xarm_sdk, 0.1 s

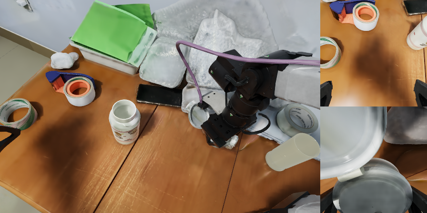R 231 -249 94, -2 -2 -100, 38 -93 1, 72. L 277 244 199, 53 -44 -72, -50 -86 15, 90. Camera 55 3 564, 51 -19 -84, -20 -97 10
right.set_servo_cartesian([230.7, -248.8, 93.9, 179.2, 1.6, 22.2])
right.set_gripper_position(683)
left.set_servo_cartesian([277.0, 244.0, 199.1, 168.3, -42.2, -22.1])
left.set_gripper_position(850)

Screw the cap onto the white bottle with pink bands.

right.set_servo_cartesian([248.1, -228.9, 113.0, 179.9, 2.3, 37.4])
right.set_gripper_position(294)
left.set_servo_cartesian([287.4, 206.3, 187.3, 167.4, -51.3, -32.1])
